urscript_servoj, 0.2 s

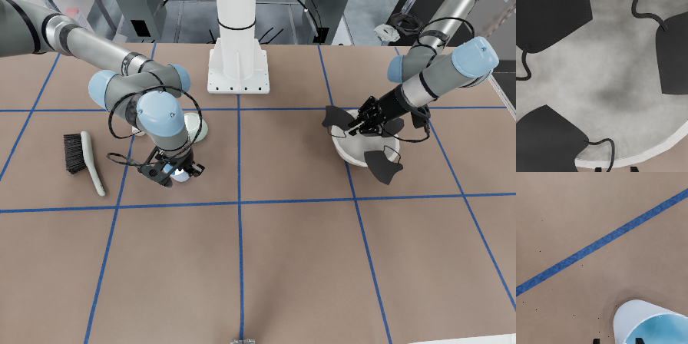R joints 39 -49 84 -95 115 88, 506 -176 73, -7 -11 -99, -51 -85 13, 35. L joints -50 -93 -101 -136 -139 -148, 407 366 141, -8 -41 -91, 98 -18 0, 29. Camera 803 5 703, -41 7 -91, 6 100 5
servoj([0.6743, -0.8540, 1.4724, -1.6583, 2.0118, 1.5333]) # right
rq_move(154) # right
servoj([-0.8702, -1.6305, -1.7605, -2.3680, -2.4217, -2.5756]) # left
rq_move(170) # left

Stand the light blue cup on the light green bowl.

servoj([0.6720, -0.8548, 1.4694, -1.6547, 2.0108, 1.5350]) # right
rq_move(169) # left
